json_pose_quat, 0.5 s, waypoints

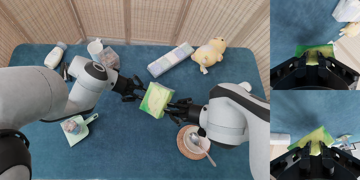R 455 -151 130, 32 70 -63, -86 50 11, 24. L 517 -35 112, -10 -84 -54, 76 -41 50, 25. Camera 246 -8 838, 37 1 -93, 7 -100 1
{"right": {"position": [0.455, -0.151, 0.130], "rotation": [0.343, -0.433, 0.794, 0.255], "gripper": 0.024}, "left": {"position": [0.517, -0.035, 0.112], "rotation": [0.415, 0.805, 0.350, -0.240], "gripper": 0.025}}

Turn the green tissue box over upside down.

{"right": {"position": [0.453, -0.138, 0.176], "rotation": [0.497, -0.482, 0.700, 0.177]}, "left": {"position": [0.499, -0.043, 0.162], "rotation": [0.552, 0.778, 0.202, -0.221]}}
